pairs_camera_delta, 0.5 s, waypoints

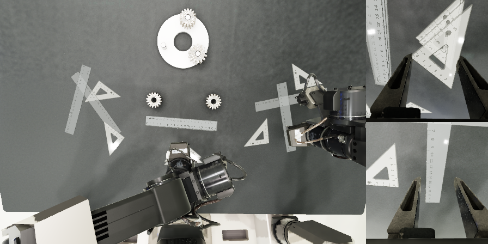R 303 12 516, 0 -16 99, 97 -24 -4, 42. L -1 92 525, 7 -20 98, 7 98 19, 53. Camera 563, -1 16 -99

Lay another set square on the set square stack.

R: position x=+2 y=+0 z=+1 rotation rx=-0.3 ry=+0.2 rz=+0.9 grip=-1 | L: position x=+1 y=+1 z=+4 rotation rx=-0.1 ry=-0.3 rz=+0.3 grip=-13
